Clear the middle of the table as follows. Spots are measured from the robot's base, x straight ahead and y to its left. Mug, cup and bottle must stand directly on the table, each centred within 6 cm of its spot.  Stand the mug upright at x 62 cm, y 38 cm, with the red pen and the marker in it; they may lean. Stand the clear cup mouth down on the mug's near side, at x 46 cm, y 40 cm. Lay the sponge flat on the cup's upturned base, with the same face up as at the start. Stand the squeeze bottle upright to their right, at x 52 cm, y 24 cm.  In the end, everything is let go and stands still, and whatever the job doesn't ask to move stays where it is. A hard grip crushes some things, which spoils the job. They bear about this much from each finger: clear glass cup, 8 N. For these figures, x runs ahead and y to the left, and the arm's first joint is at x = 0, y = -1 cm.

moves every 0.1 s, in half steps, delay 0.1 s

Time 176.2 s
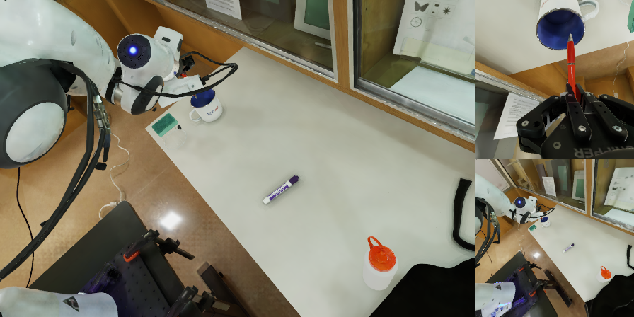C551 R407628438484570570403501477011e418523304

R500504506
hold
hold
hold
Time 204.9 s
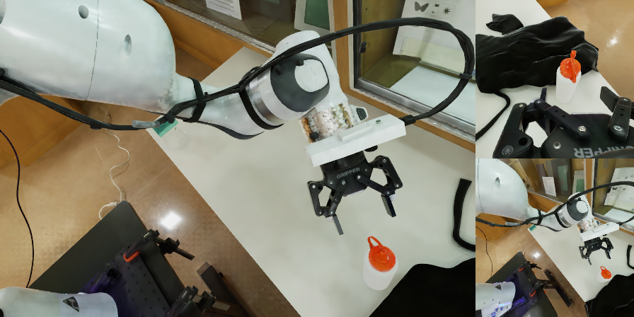C551 R516635293518566427403500477088e422518293

hold
hold
hold
hold
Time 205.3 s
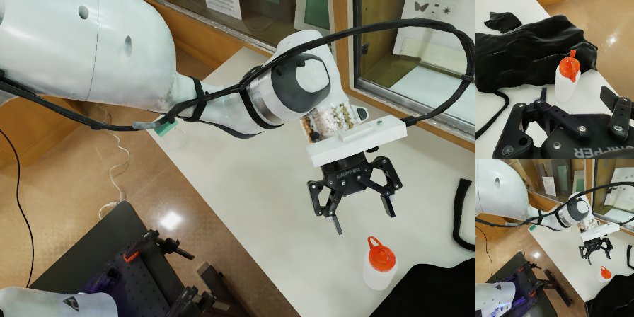C551 R516635293516566427403500478088e423518292

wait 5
R502512488
R506528475
R510542463
R513556456
R515552467
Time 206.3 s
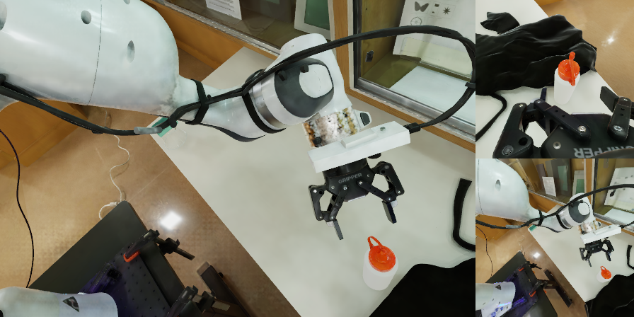C551 R516637289514567427402498479088e424519291

R516550470
R518544472501494496500
R520540473500494494500
R518532478500494494500
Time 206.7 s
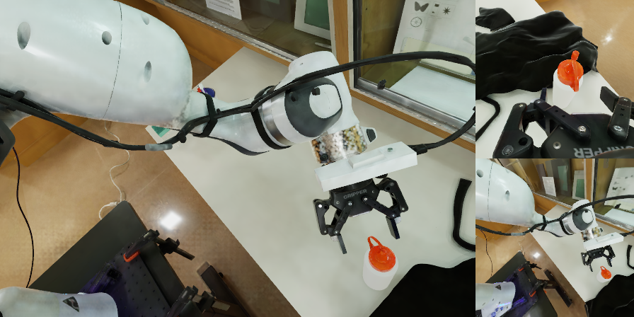C551 R517642285513567427402498480088e426521290

R517530480500494494500
R516530482500494494500
R516528482500494494500
R516530482500494494500
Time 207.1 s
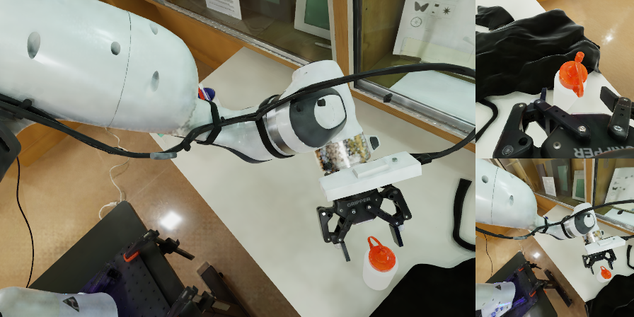C551 R517645283513568428402498480088e427522290

R515530480498494493500
R515530480498494493500
R514526484498496493500
R514522490500496494500
